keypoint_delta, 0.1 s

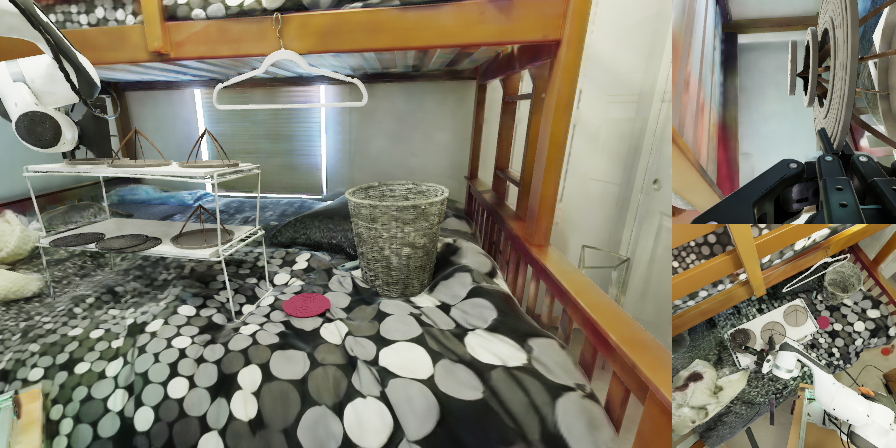R -719 45 987, -46 6 88, -4 99 -9, 5. Camera 587, -1 31 95, 100 2 0

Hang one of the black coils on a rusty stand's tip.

R499503496499503498500494500
